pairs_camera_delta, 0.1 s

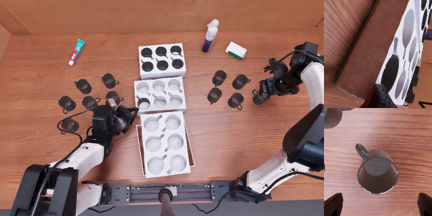R 435 -63 759, 5 24 97, 99 -13 -2, 73. L -106 10 769, 52 -45 72, 34 -67 -66, 0. Camera 795, 0 -33 -94

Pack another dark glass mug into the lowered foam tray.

R: position x=+2 y=-6 z=+6 rotation rx=+0.1 ry=-0.3 rz=-0.4 grip=+1 | L: position x=-1 y=+5 z=+4 rotation rx=-1.7 ry=-0.3 rz=-0.1
